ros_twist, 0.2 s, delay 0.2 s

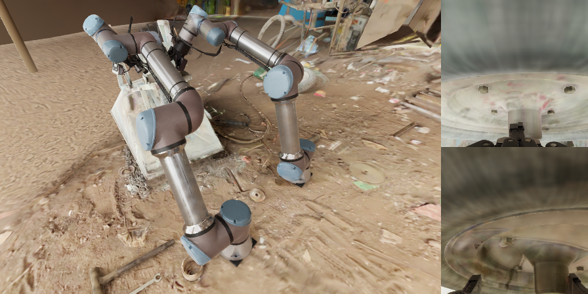R 654 35 539, 34 44 -83, 94 -22 26, 88. L 723 134 550, 19 -65 -74, -86 25 -45, 1. Camera -299 685 874, 55 -59 -59, -74 -68 -1

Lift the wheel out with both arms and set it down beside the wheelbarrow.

right_twist: {linear: {x: 0.003, y: 0.003, z: 0.022}, angular: {x: -0.03, y: -0.06, z: 0.01}}
right_gripper: {position: 0.088}
left_twist: {linear: {x: 0.002, y: 0.003, z: 0.027}, angular: {x: -0.02, y: -0.06, z: 0.00}}
left_gripper: {position: 0.000}
